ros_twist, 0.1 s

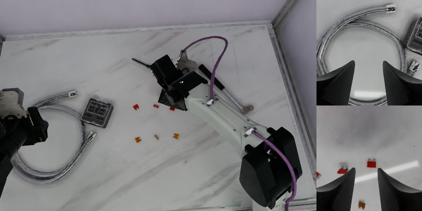R 418 -92 50, 42 -10 -90, -38 -92 -8, 39. L 344 328 129, 75 0 -66, 1 -100 1, 49. Camera 142 -10 763, 34 -4 -94, -8 -100 1

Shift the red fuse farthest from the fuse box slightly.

right_twist: {linear: {x: 0.000, y: 0.000, z: -0.004}, angular: {x: 0.00, y: 0.00, z: 0.00}}
right_gripper: {position: 0.039}
left_twist: {linear: {x: 0.000, y: 0.000, z: 0.000}, angular: {x: 0.00, y: 0.00, z: 0.00}}
left_gripper: {position: 0.050}
